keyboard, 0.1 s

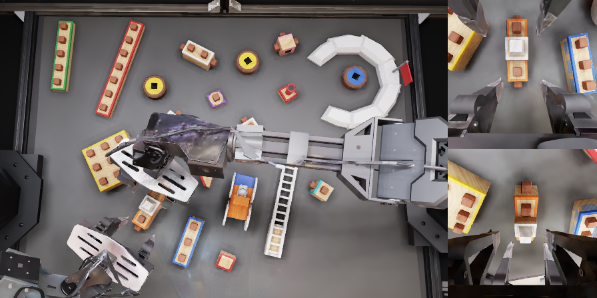R -138 638 4, -21 92 -32, 86 2 -51, 56. L -167 668 -67, 17 95 27, 85 -1 -52, 55. Camera 712, 0 99 14, 100 0 0

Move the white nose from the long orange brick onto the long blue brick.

R> f2 L> d1 f1
